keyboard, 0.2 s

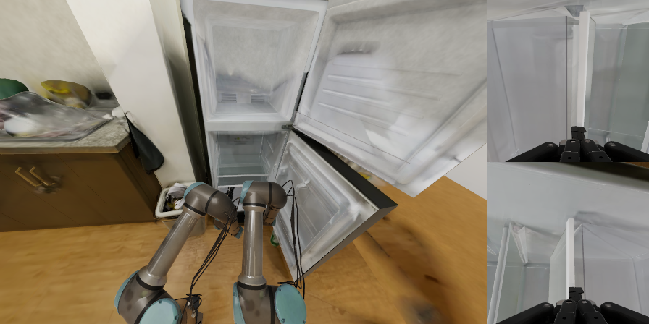R 163 910 774, 26 24 94, 3 97 -25, 0. L -43 911 751, 26 24 94, -3 -97 26, 0. Camera 1305, 3 64 77, 100 -5 0

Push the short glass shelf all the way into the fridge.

R> w1 x1 L> x1
